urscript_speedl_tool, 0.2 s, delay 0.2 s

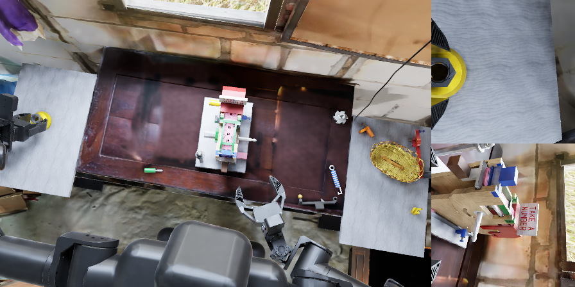R 113 1213 129, -31 23 92, 95 1 32, 94. L -616 1329 343, 15 87 48, 96 -1 -29, 53. Camera 1376, 0 98 19, 100 0 0

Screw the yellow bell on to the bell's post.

speedl(in_tool([0.000, 0.000, 0.000, 0.00, 0.00, 0.00]), a=5) # right
rq_move(1) # right
speedl(in_tool([-0.008, 0.000, 0.001, -0.01, -0.17, 0.00]), a=5) # left
rq_move(112) # left
